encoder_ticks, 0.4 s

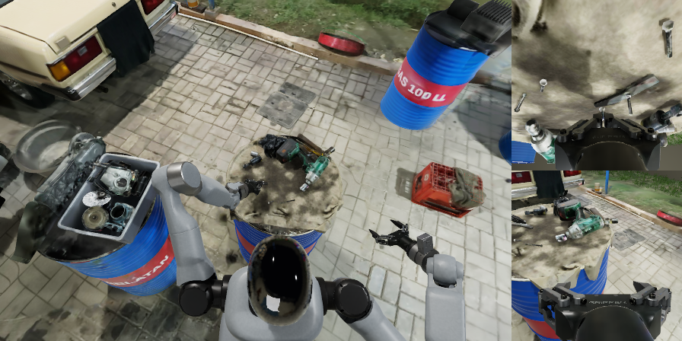R joints -143 47 110 122 53 -31 -48, 304 -453 165, 74 31 -60, 40 -92 2, 102. L joints 127 73 -45 -109 50 25 7, 563 34 33, 58 -49 -65, 64 77 -1, 5. Camera -112 41 1252, 52 2 -85, 2 -100 -1
419,2579,3303,3438,2655,1698,1498,102,3489,2880,1533,812,2615,2332,2126,5

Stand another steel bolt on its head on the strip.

419,2579,3303,3438,2655,1698,1498,102,3527,2860,1493,840,2647,2304,2154,0
